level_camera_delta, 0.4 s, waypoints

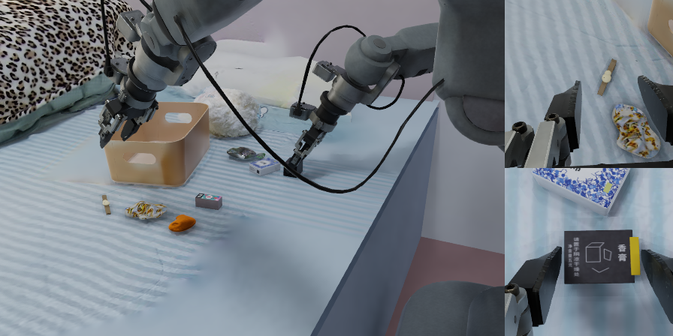R 95 478 1133, -44 87 20, 42 0 91, 59. L -252 333 908, -48 77 42, 65 0 76, 41. Camera 499, 0 39 92, 100 0 0

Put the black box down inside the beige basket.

R499500498500500500475 L500500500500500500501
